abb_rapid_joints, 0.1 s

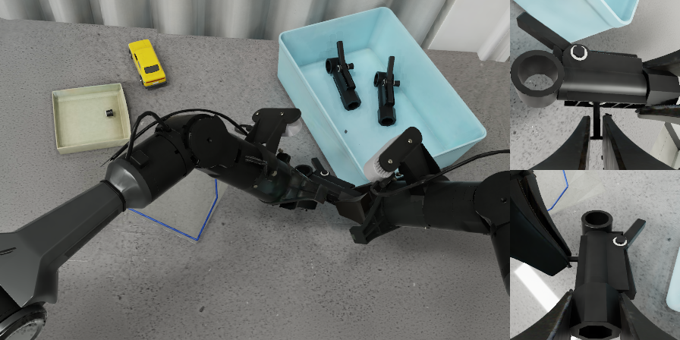R joints -11 76 -57 43 61 -65, 300 -211 128, 39 52 -76, 68 -72 -15, 30. L joints -44 115 -103 -43 52 6, 309 -144 117, 1 -74 -67, -50 -59 64, 7. Camera 0 -3 714, 50 -10 -86, -2 -99 11
T_ROB_R: MoveAbsJ [-10.6,76.1,-56.8,42.8,61.1,-64.6], vmax, fine, tool0;
T_ROB_R: g_MoveTo 29.9;
T_ROB_L: MoveAbsJ [-44.1,114.9,-103.4,-42.9,52.2,5.7], vmax, fine, tool0;
T_ROB_L: g_MoveTo 6.7;

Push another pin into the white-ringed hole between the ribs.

T_ROB_R: g_MoveTo 0.0;
T_ROB_L: MoveAbsJ [-44.2,115.4,-104.3,-42.4,52.7,5.0], vmax, fine, tool0;
T_ROB_L: g_MoveTo 0.0;
